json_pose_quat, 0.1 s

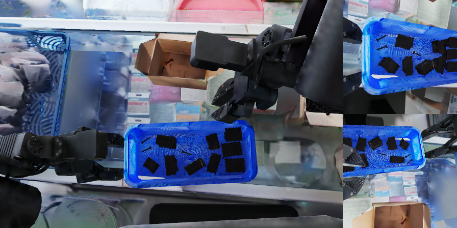R 318 3 121, -13 42 -90, 98 -7 -17, 20. L 231 212 24, 3 -49 -87, -100 -7 0, 47. Camera 152 -4 860, 21 13 -97, 3 -99 -13
{"right": {"position": [0.318, 0.003, 0.121], "rotation": [0.206, -0.724, -0.652, -0.095], "gripper": 0.020}, "left": {"position": [0.231, 0.212, 0.024], "rotation": [0.175, 0.706, -0.661, 0.187], "gripper": 0.047}}

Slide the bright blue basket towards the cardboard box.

{"right": {"position": [0.316, 0.014, 0.114], "rotation": [0.202, -0.715, -0.664, -0.080]}, "left": {"position": [0.233, 0.202, 0.026], "rotation": [0.174, 0.704, -0.662, 0.190], "gripper": 0.046}}
